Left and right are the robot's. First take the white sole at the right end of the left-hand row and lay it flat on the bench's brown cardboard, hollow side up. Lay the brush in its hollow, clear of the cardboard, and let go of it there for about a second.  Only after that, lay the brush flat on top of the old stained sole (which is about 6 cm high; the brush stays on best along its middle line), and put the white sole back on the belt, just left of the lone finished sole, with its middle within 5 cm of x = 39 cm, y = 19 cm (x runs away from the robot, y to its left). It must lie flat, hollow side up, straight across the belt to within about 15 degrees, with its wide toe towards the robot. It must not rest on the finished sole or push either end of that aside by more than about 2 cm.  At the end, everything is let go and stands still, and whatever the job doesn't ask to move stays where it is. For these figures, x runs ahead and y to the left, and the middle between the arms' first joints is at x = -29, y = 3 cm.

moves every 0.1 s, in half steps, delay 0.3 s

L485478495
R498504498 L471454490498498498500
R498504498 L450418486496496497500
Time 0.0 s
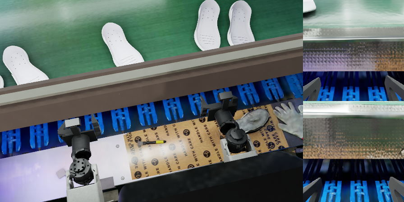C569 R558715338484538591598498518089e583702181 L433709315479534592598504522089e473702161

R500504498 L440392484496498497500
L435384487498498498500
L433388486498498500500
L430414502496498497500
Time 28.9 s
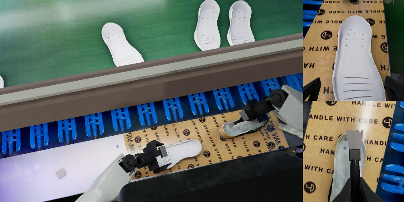C569 R604763326461591483460500592012e660663245 L519777290577559525531500405089e420700194

R494500499 L529514520
R496498501 L519516518
L512508513
L507500506
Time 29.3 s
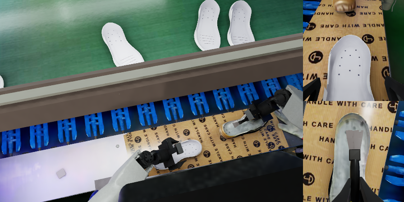C569 R609768327461591483460500592012e658665246 L534779293578557524530499405089e432705199

L501498504
L499498504
L497498504
L499498504
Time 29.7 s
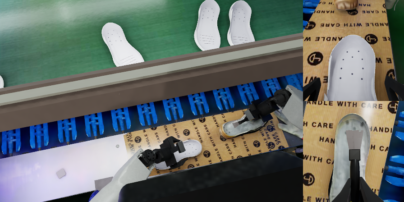C569 R609768327461590483460500592012e658665246 L536781294578558524530499405089e435706200

hold
L499500504
hold
L497500504
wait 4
R502516498 L505506505
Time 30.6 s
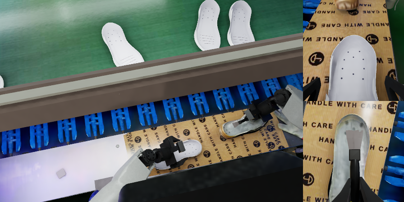C569 R609767327461590483460500592012e658665246 L535781295578558524530499405089e435706201

R505530497 L509514508
R505526497 L507512507
R505522495 L511514504
R505518495 L512518502
R505518497 L512522502
R505518495498502498490 L510516500
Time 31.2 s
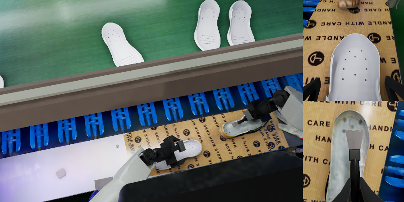C569 R609770327460590484460499592012e656668246 L536783296578558524530499405089e436707202

R505516495 L506512501
R503514496 L504504503
R505516497
R507518497
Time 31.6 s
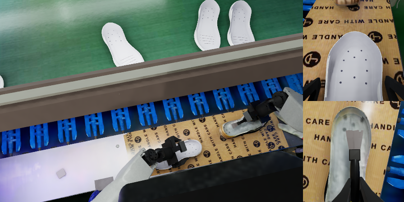C569 R609773327460590484460499592012e655669246 L538786296578558524530499405089e438707203

R505516495
R503510496
R502504498
R505504497
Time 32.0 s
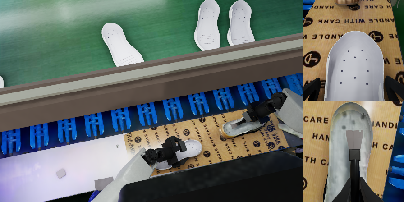C569 R610775327461590484461499592012e654670246 L538787296578558524530499405089e439708203

R505504497
R505504497
R505504495
R505504495
R505504495
R503504496
R503504496
R503504496
R505504495
R505504497
R506502491
R509502486
R510502482
R509502484
R506502489
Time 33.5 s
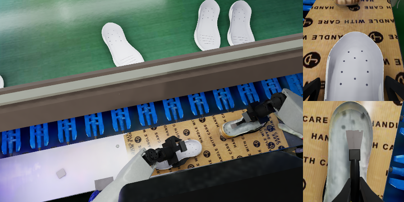C569 R610776327460590484461499592012e654671246 L538787296578558524530499405089e439708203

R506502493
R506502493
R505502495
R503502495
